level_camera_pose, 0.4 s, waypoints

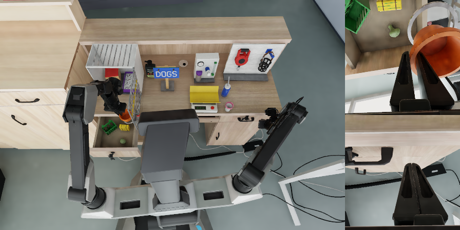R 523 1038 498, 0 70 71, 100 0 0, 0. L -292 893 470, 5 100 0, 99 -5 -13, 7. Camera 997, -1 89 46, 100 2 0
R631760374500570571600500500000 L427723368505600500599495487007

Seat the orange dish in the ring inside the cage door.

L429724369505600501600495500000
